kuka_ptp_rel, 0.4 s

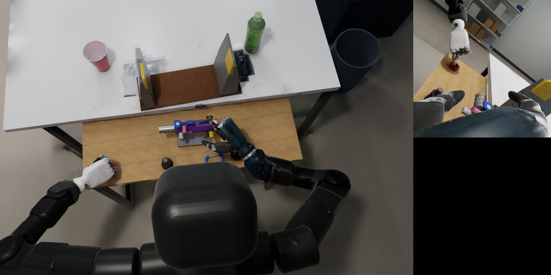R joints -34 -41 64 -20 2 7 -38, 377 -26 181, 5 99 -15, 78 6 62, 55, tips -19 89 158, -25 162 173, -25 101 110, -42 106 103, -57 111 98. L joints -16 70 -49 -2 102 -4 24, 349 346 -14, 50 11 -86, 17 -99 -3, 64, tips 7 83 167, 3 156 184, 26 102 112, 42 102 104, 58 110 101. Camera 7 -12 1219, 32 -2 -95, -11 -99 -1

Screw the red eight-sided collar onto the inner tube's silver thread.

R: PTP_REL {A1 6.07, A2 9.88, A3 -8.67, A4 1.98, A5 -21.01, A6 4.37, A7 9.36}
R: GRIP(60.6)
L: GRIP(70.4)
